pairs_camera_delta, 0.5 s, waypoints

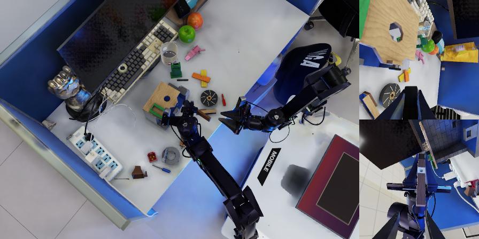R 162 -9 1191, -98 -18 -2, -13 63 77, 31. L 25 -59 1228, -11 -74 67, 16 -67 -72, 15. Camera 1332, 0 -27 -96

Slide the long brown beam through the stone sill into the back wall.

R: position x=-8 y=+12 z=+5 rotation rx=-4.5 ry=-1.2 rz=+1.4 grip=-1 | L: position x=+0 y=+0 z=+0 grip=-15
